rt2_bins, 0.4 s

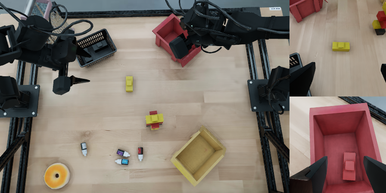R 194 -151 118, 48 34 -81, 58 -81 1, 43. L 57 176 182, -1 -72 -69, -100 1 1, 78. Camera -201 -2 802, 25 0 -97, -3 -100 -1

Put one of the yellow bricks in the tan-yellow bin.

0 78 200 132 102 162 210 0 128 128 128 128 128 128 0
